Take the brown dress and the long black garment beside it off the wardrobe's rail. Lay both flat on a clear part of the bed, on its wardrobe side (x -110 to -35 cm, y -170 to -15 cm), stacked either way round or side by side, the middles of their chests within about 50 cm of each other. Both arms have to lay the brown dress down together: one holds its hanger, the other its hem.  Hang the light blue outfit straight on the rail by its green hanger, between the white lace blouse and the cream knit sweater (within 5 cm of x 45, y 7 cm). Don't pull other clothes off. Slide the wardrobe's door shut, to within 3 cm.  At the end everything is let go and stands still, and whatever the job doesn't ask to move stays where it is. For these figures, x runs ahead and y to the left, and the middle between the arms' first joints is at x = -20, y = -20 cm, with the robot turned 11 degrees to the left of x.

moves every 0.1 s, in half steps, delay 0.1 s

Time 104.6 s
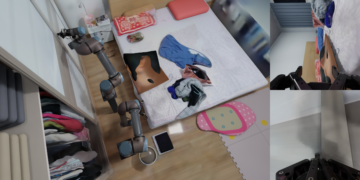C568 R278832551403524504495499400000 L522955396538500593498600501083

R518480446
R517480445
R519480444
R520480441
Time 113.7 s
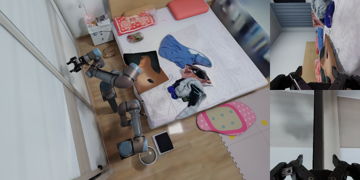C568 R343796420412518456545500411088 L522955396538500593498600501083

hold
hold
hold
hold
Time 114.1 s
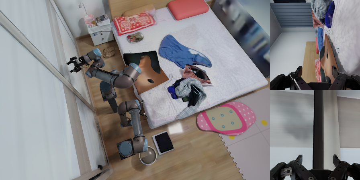C568 R343796420412518456545500411087 L522955396538500593498600501083

hold
hold
hold
hold
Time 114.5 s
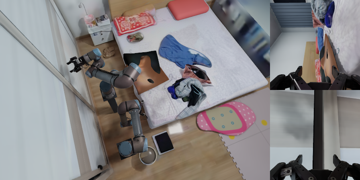C568 R343796420412518456545500411087 L522955396538500593498600501083

hold
hold
hold
hold
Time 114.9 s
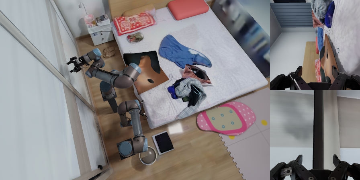C568 R343796420412518456545500411087 L522955396538500593498600501083

done
